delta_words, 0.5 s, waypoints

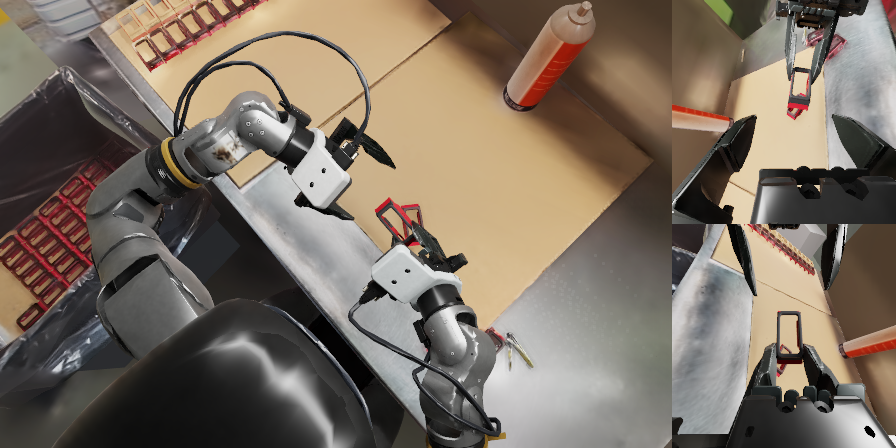R 93 586 145, -23 49 84, 69 -53 50, 27. L 40 561 200, 77 57 -27, -59 50 -63, 82. Camera 693, 0 96 26, 100 0 0

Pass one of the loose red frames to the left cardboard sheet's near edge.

R right 0 tipaway 0 close 13 L right 4 down 11 near 5 tipaway 6 cw 6 tipleft 3
